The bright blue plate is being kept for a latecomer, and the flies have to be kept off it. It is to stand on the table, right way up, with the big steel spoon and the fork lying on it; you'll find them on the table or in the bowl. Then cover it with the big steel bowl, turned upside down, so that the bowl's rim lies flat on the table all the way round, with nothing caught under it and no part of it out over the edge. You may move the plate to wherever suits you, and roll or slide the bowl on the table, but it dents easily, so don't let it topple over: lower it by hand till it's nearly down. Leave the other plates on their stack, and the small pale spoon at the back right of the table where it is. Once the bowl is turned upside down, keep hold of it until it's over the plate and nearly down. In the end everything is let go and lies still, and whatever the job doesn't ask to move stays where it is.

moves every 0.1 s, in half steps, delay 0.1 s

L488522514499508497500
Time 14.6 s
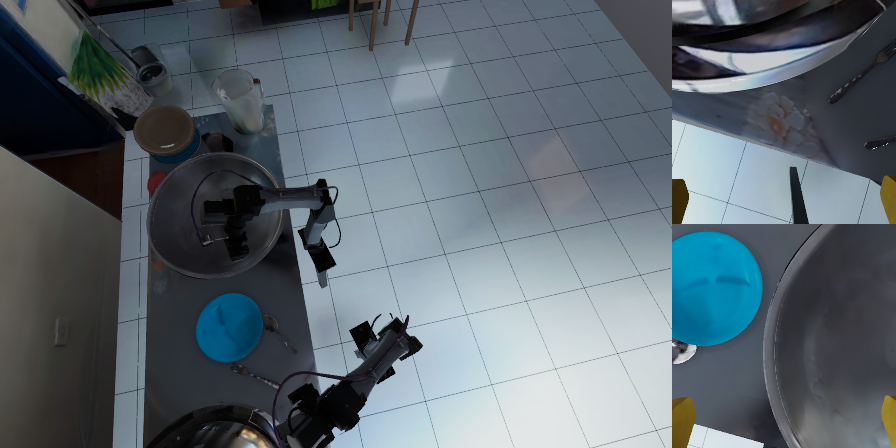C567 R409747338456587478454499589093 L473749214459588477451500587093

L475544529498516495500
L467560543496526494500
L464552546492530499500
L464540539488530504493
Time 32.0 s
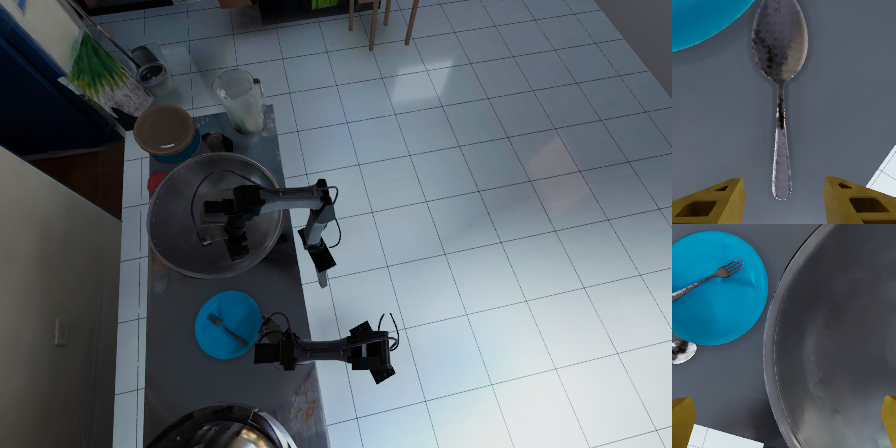C567 R409747338456587478454499589093 L449806268477594525571499571036

hold
L487518510
L474534522
L467554528
L460572529
L465574522
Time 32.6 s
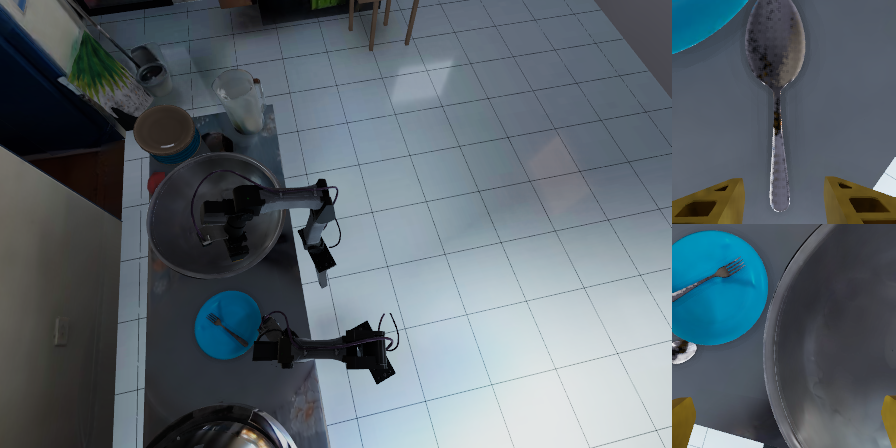C567 R409747338456587478454499589093 L448810270479594526572497570036

L468566515498496504500
L470546509498496506500
L474538506498496506500
L476538505498496506500
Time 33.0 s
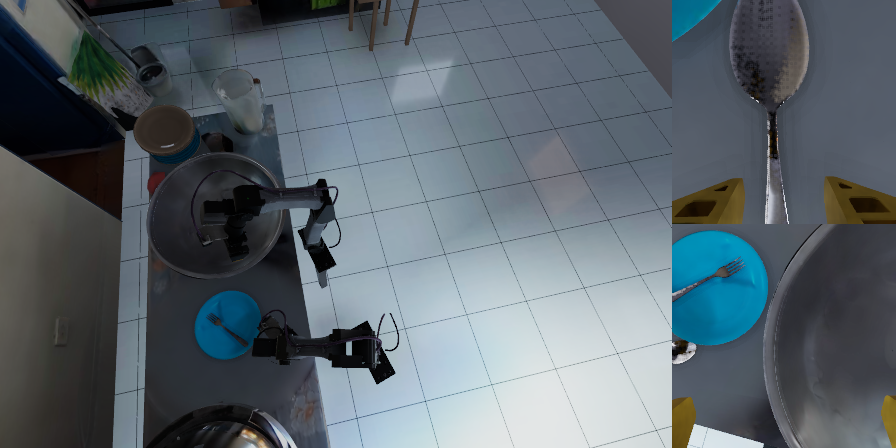C567 R409747338456587478454499589093 L446818272480594526572496569036

L482542506497496503500
L487544505
L487534505497496503500
L486530503497496503500
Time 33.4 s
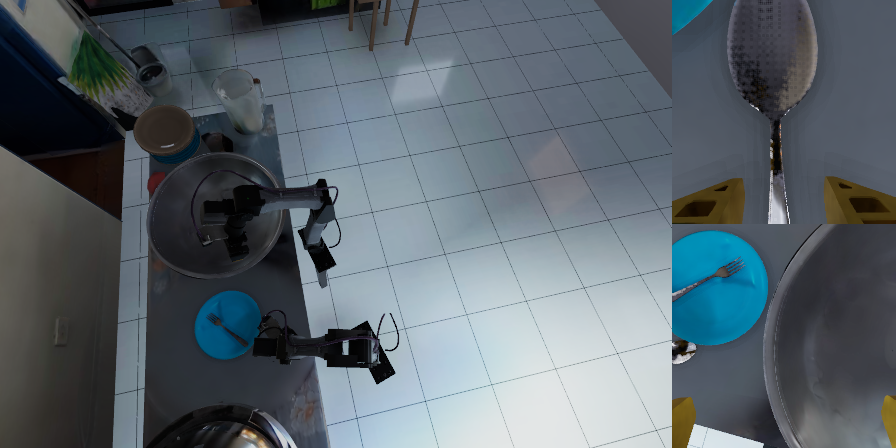C567 R409747338456587478454499589093 L445822272479594526572497569036

L486530503497496503500
L486532503497496501500
L488534502
L490532503
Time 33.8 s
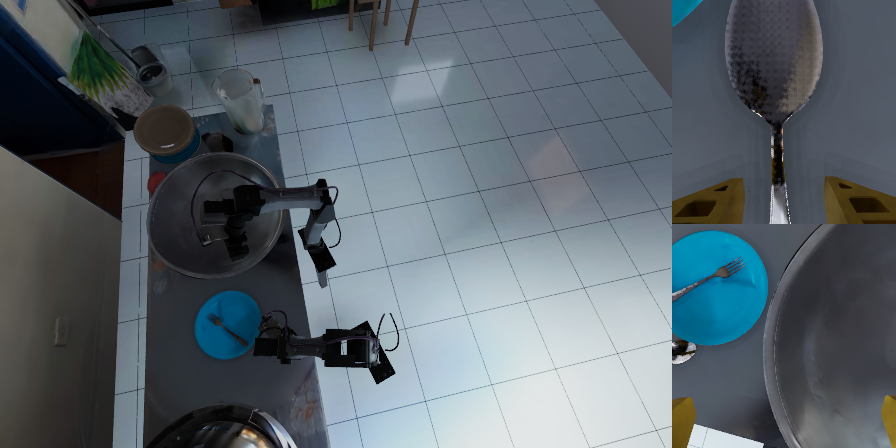C567 R409747338456587478454499589093 L445824272478594526572498569036

L490530503
L490526503
L490522503
L490520503
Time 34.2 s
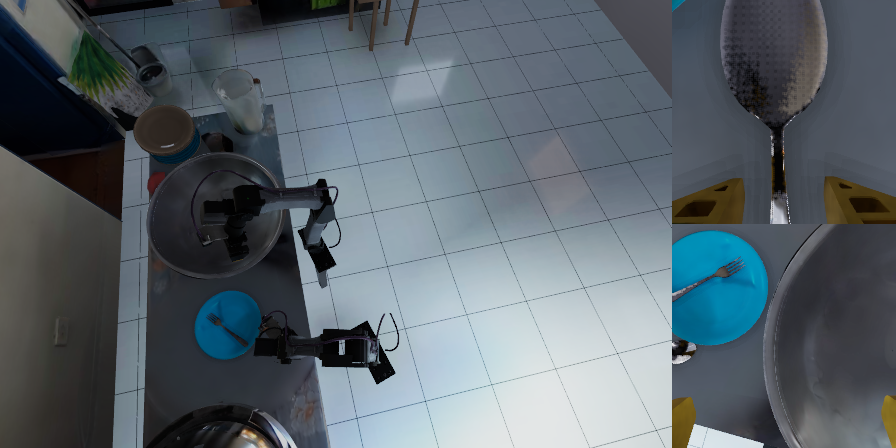C567 R409747338456587478454499589093 L444826272478594526572498569036

L493520501
L493520501
L495516502
L496508500
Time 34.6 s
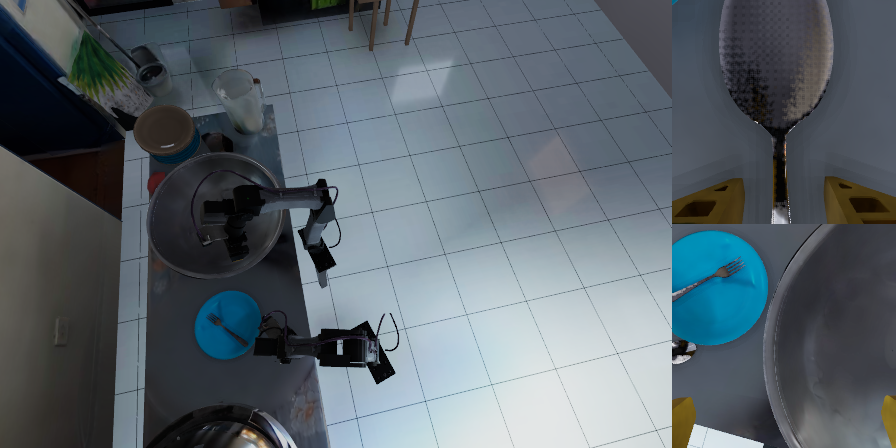C567 R409747338456587478454499589093 L444827272477594526571498570036

L498508499
L502508496
L503508497
L504508495
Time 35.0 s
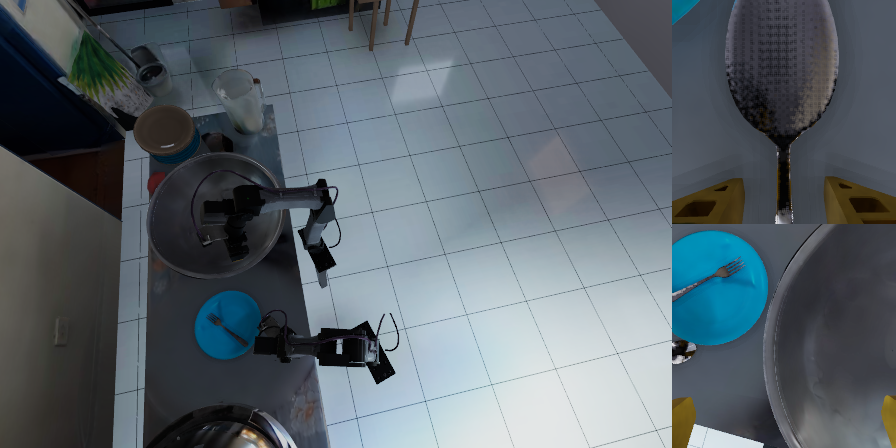C567 R409747338456587478454499589093 L443827273476594526571499571036

L504508495
L503506497
L503506497
L503506497
L505506498
L503506497499500497464
L503506497499500497464
L509506499500500496485
L509506499498500495492
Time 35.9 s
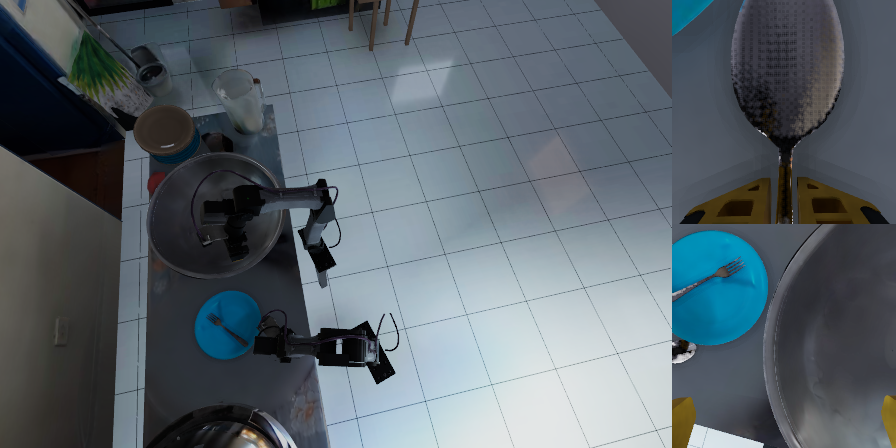C567 R409747338456587478454499589093 L442827272475594525571500571009

L509506499498500495492
L509506499500500496492
L513494501
L516482502
L518458503
L519436501
L513412501
L497390501
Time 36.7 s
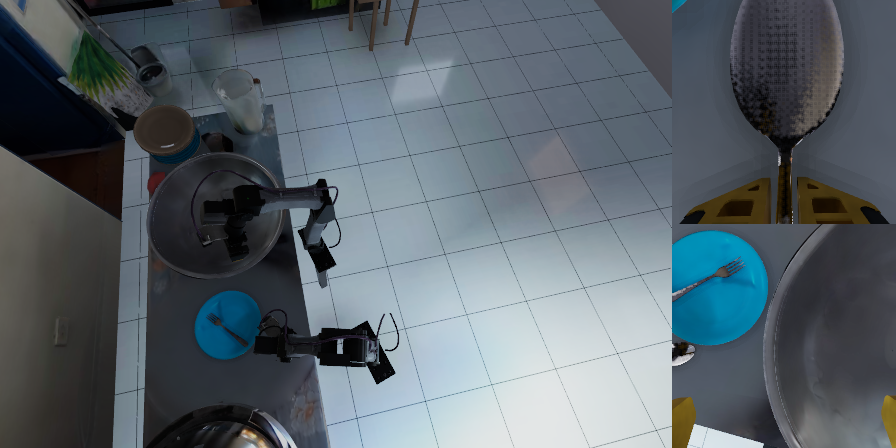C567 R409747338456587478454499589093 L445827272479595524570497571009

L482398501501500509492
L481416503502500512492
L492440503503500510492
L492450503503500510492
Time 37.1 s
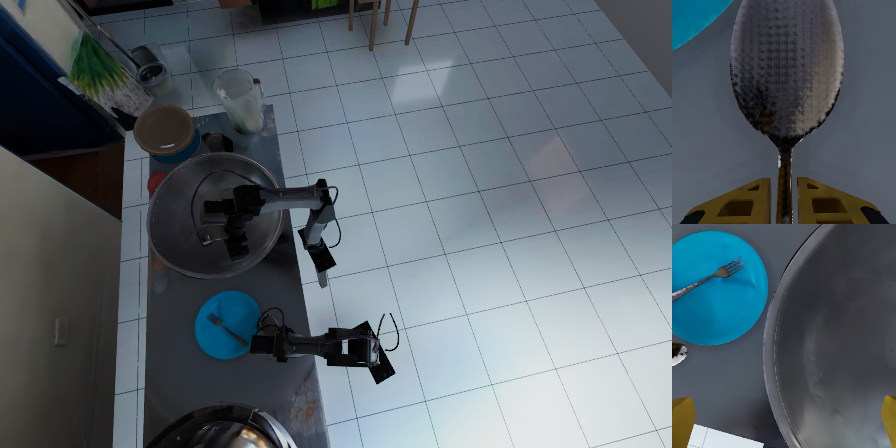C567 R409747338456587478454499589093 L445820272481595523570497571009

L485448505504500512492
L483448504503500514492
L481450505503500514492
L483460504502500512492
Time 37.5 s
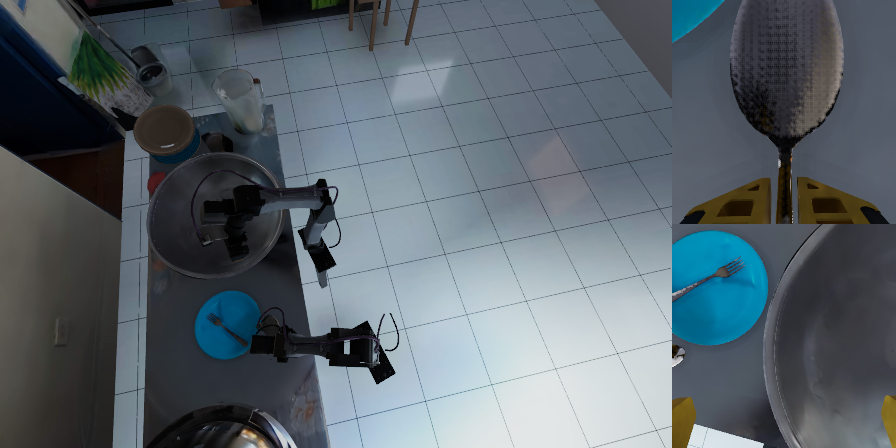C567 R409747338456587478454499589093 L445817272480595523570497571009

L490480504502502505492
L498498504
L503504503
L501504503
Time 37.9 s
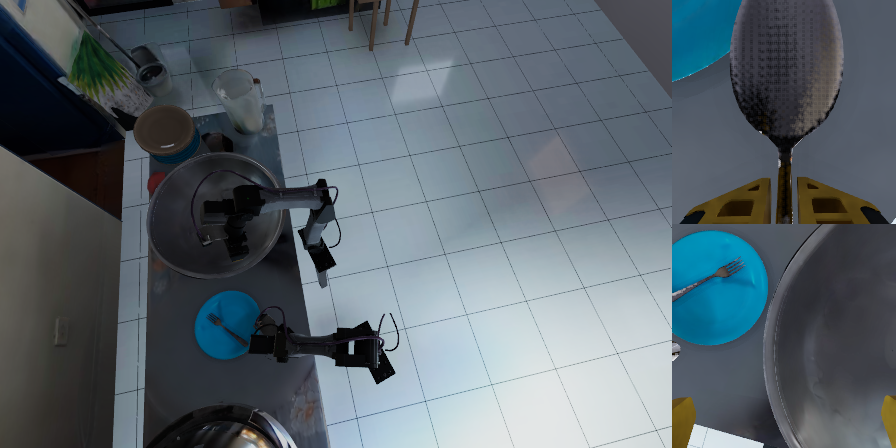C567 R409747338456587478454499589093 L443813272477594523570500571009

L501504503
L499504502
L499504502
L499504502
L499504502
L499504502
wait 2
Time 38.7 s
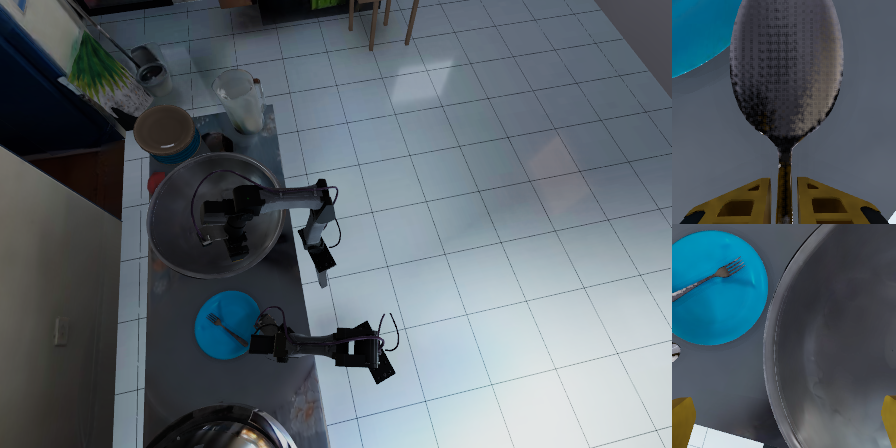C567 R409747338456587478454499589093 L444813272477594524570499571009

hold
L473496508500496500492
L448488516500494500492
L427488524500490500492
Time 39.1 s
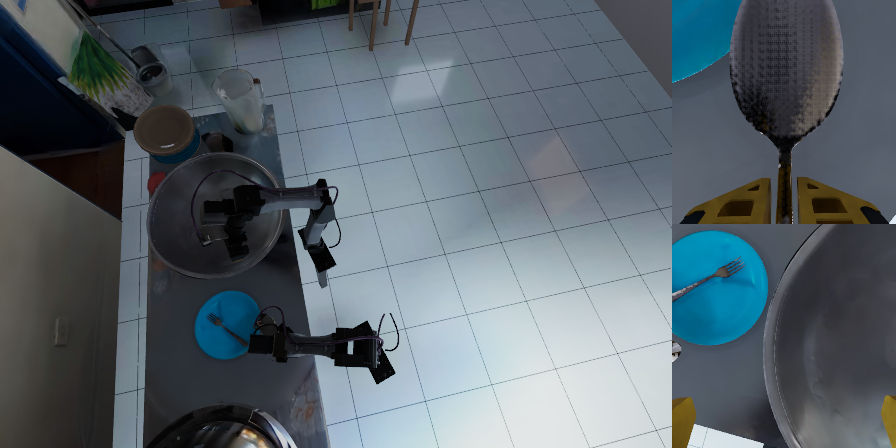C567 R409747338456587478454499589093 L441813273477594524571499571009

L427492526501486498492
L432508524500484496492
L435520521497482492492
L436526519497480492492
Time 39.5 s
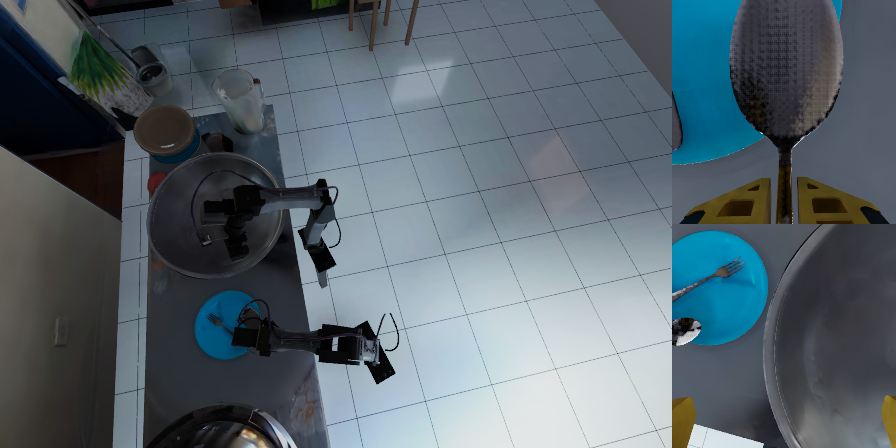C567 R409747338456587478454499589093 L427811278474593526569499572009

L435528517495480491492
L432526513494480493492
L430524512493480495492
L430524512492480494492
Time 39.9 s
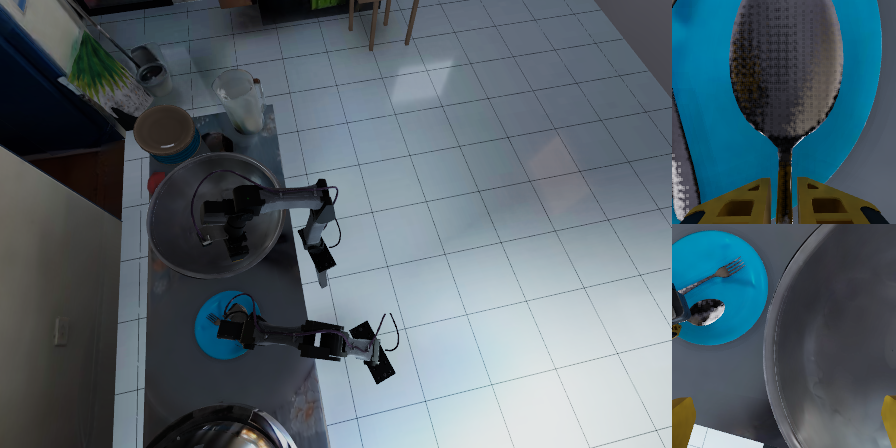C567 R409747338456587478454499589093 L415814283474593526565497576009

L432524513492478494492
R509506525495512502500 L439530512492478494492
R520510551489522506500 L446538510492478493492
R529516572482534508500 L469550502492480493492
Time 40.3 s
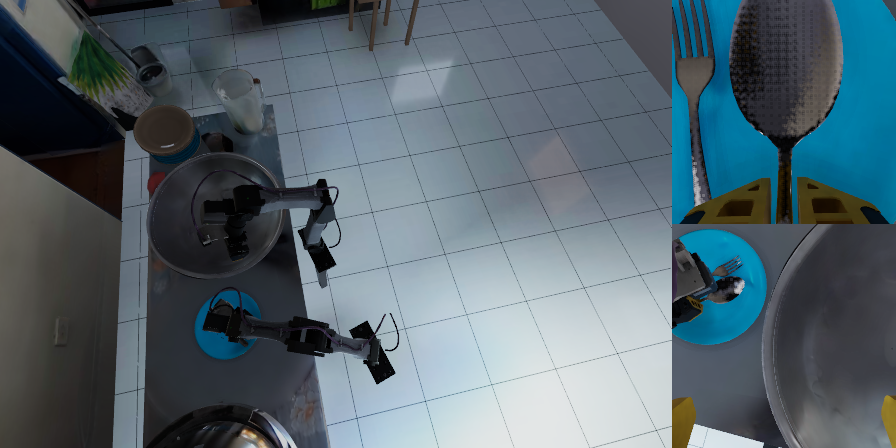C567 R409749340457588480456499590093 L402816288471593524561498579009

R531506571476538516500 L483560495492484493492
R527504561473538519500 L500548489492486493492
R523510555471538518500 L496532488491488496492
R519512553471538518500 L494518489491490501522
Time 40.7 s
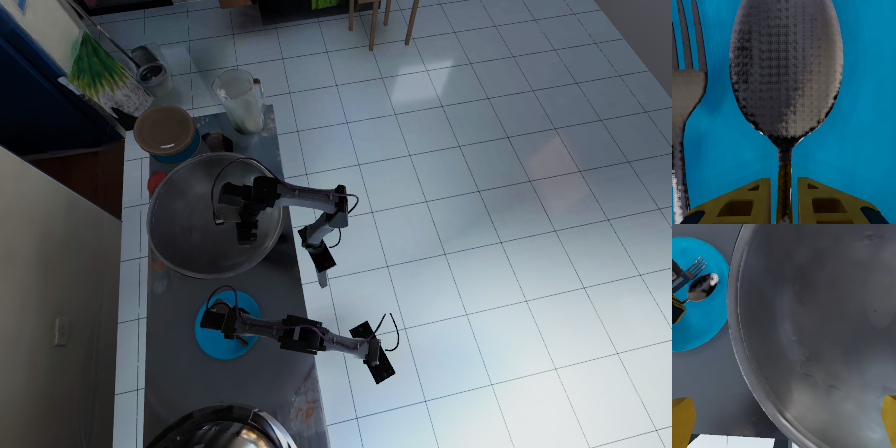C567 R416753354450585484479505598093 L399822289474594523557496582009

R519512553473538519500 L493512491493492501522
R522510552474538522492 L493512491493492501517
R523510550476538522492 L493512491493492501500
R522508546478534523490 L505488478494486500500
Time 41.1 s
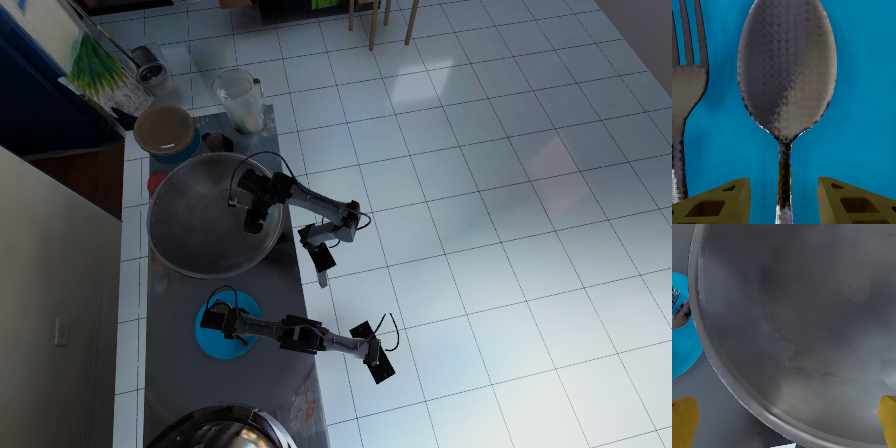C567 R422758367442581490505516599088 L399822289474594522556497583029

R520506541480530522494 L517462468494482498500
R513502527485520520500 L524454467496482498500
R514504529489520521495 L542440455497478497500
R517508537488524523495 L558426444499474497500
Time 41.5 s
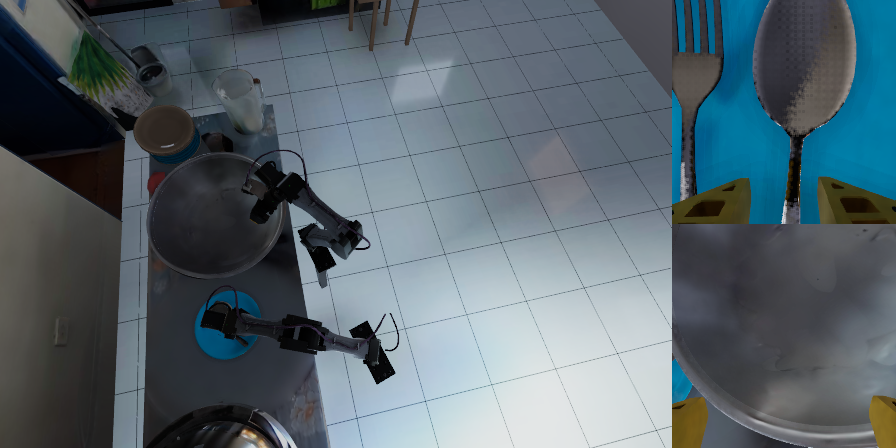C567 R428761376436577497526526593079 L400822287474595518551498586029

R523512550488532523493 L567416432500468500500
R523514550488532523500 L568418424499464502500
R522514548489528526494 L570426425499462502500
R521516550489528526500 L570436429497464501500
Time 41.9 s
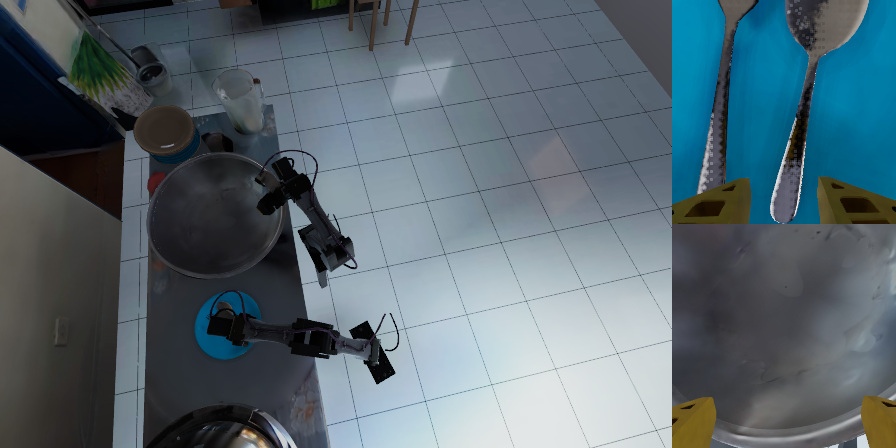C567 R434765386432573508547535582071 L409814279473595514539497592029

R519518549489528528494 L571444432499464502508
R518520546489528528495 L574446431499464502508
R520524547488528530494 L576446432498464504509
R520526547490530530500 L573444433498466506505
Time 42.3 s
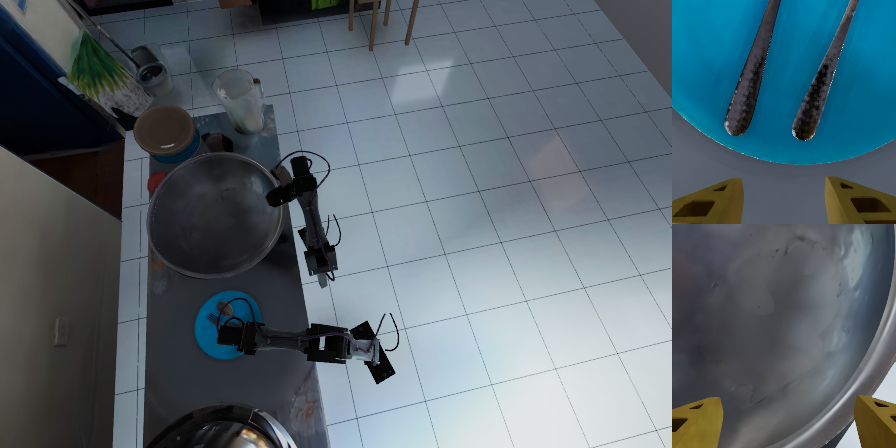C567 R441771395429568519561545565064 L420809270473596509523497597038

R520530545490530530500 L576448436498466506507
R519534544487530531500 L579450435498468504500
R516536541485528531500 L577456439498470504506
R510532534486524529500 L570462444497472501500
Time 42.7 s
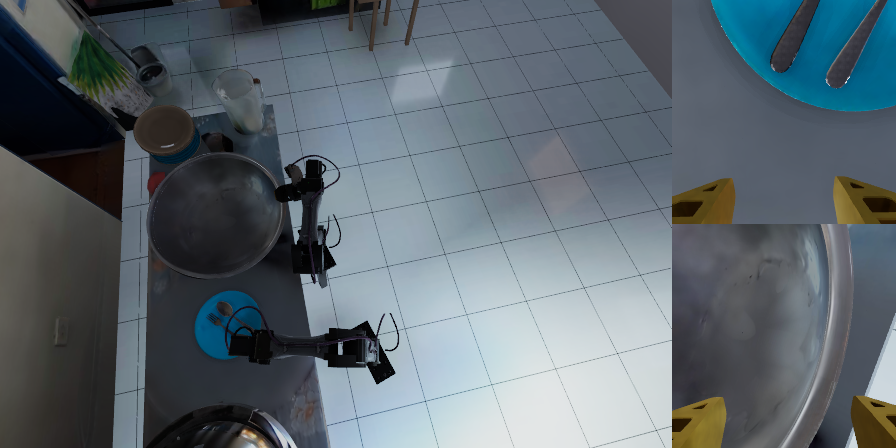C567 R447779402428563529568556548061 L429802262470595505508498600046

R506524528489520526500 L566470454498476499500
R499508519495512522500 L552480467498484499500
R493506517496510520500 L552484469499486497505
R490506513496508520500 L550484473497488497505
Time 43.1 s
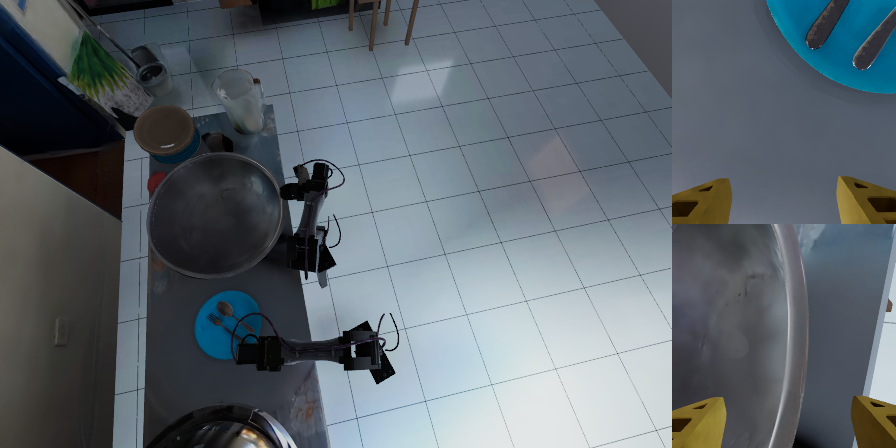C567 R449785406427560533568564536061 L435799257468595502498498600050

R489510511494510519500 L550484473497488497500
R489508511495508517500 L547484474496488498500
R491504511496508516500 L545484475498490499500
R492504510496506516500 L545486475499490497500
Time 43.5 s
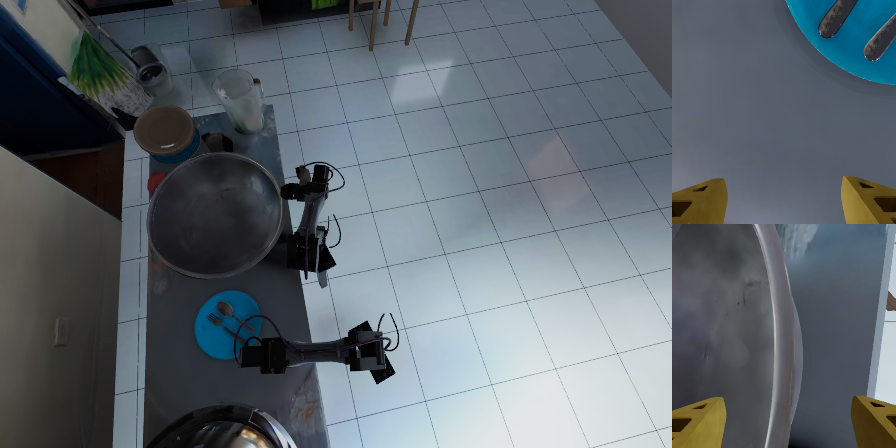C567 R449788407426558535567568530061 L438798255468595500494498600053

R491504507496506516500 L542486476499490497500
R489506506496504516500 L543486479499490497500
R490502504498502514500 L540490482499492497500
R490496503499500513500 L537490485497494497500
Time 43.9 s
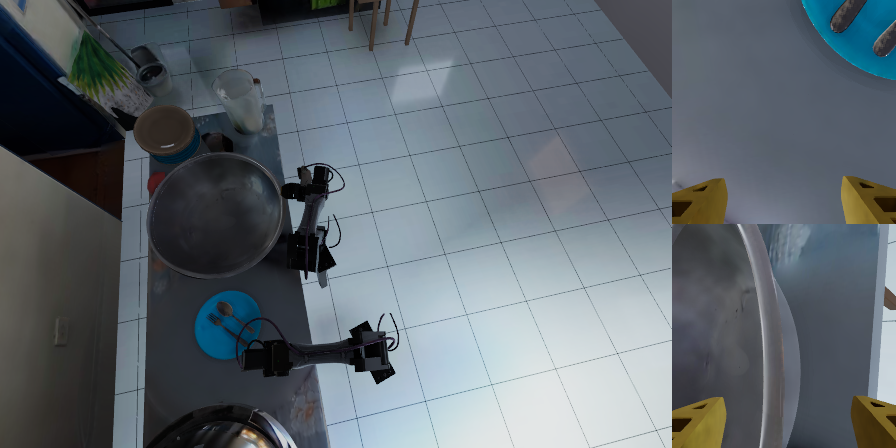C567 R449790409426557537567570525061 L440796253468595499491498600053

R491492501502498512500 L531492487497494497500
R490492498500498511500 L531494489
R490492498501498509500 L528494490
R490494498501498509500 L528492490
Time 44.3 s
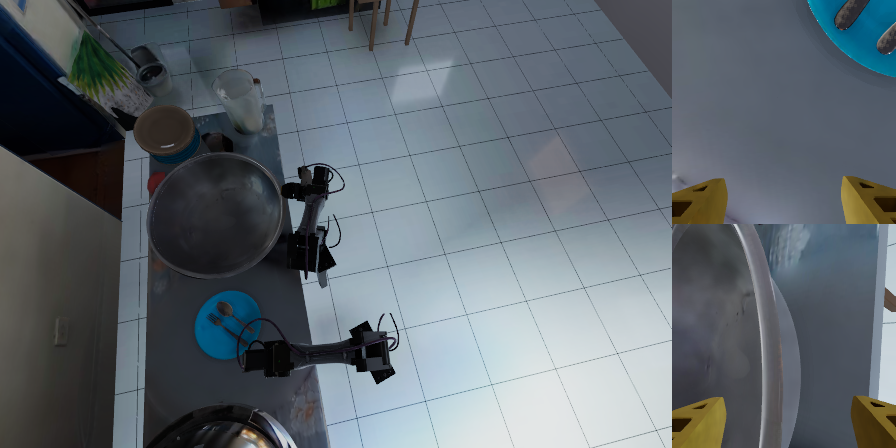C567 R449790409426556538566571525061 L441796252468595499490498599053

R491496496501496509500 L523492490
R494498498500498506500 L516496492
R496496498 L509502495
L504504500
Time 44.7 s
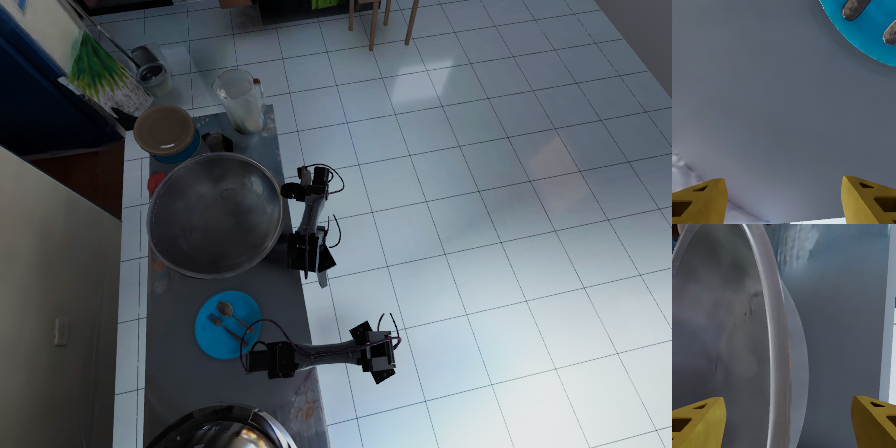C567 R448789409424553537563573525061 L444795251468595497488499599053

hold
hold
hold
R479516509500500500495 L519492484501494503500
R460528518500500500495 L542484465501484503500
